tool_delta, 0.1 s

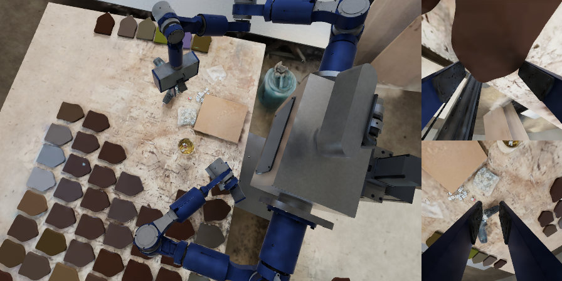R -133 791 364, -13 99 -6, -83 -14 -54, 24. L 94 985 12, 9 99 4, -46 1 89, 84. Camera 1001, 0 98 20, 100 0 0

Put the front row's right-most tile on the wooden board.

R505501502500501499501 L500500500500500500459
